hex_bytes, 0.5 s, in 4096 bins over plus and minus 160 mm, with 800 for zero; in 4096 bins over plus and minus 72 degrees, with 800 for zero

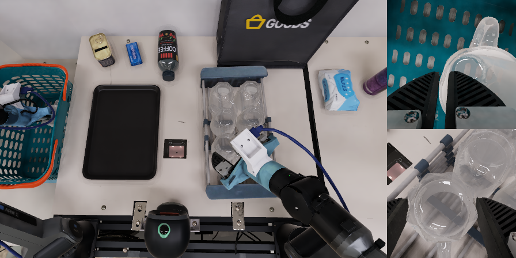R 89 598 121, -43 74 52, 76 -2 65, 68. L -529 754 259, 1 96 28, 98 -7 19, 7. Camera 832, -1 96 28, 100 1 0

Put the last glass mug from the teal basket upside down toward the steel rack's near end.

80E7FF7F78088098051C88F97FE3C17FF81580FFFF
